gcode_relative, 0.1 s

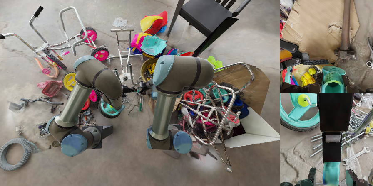R 412 -68 298, -6 54 -84, 99 12 0, 44. L 406 -26 310, 9 -70 -71, -8 70 -71, 27. Camera 147 -62 1290, 23 -1 -97, -2 -100 1

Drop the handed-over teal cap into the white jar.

T1 G91 G1 X1.1 Y-8.3 Z13.3 A0.0 B0.0 C0.0 S66.4
T2 G91 G1 X-2.0 Y14.1 Z10.7 A0.0 B0.0 C0.0 S0.0
